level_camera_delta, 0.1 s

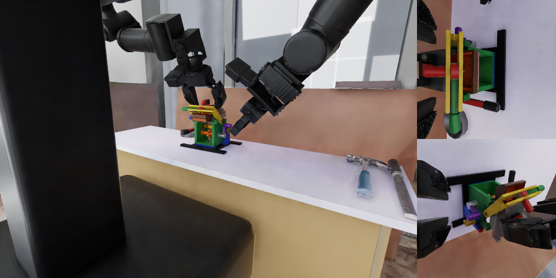R 98 137 689, -25 57 78, 68 -47 56, 29. L 1 90 791, 26 87 43, -85 0 52, 82. Camera 231, 0 25 97, 100 0 0

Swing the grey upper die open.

R500500500500500500501 L501504502500500500499
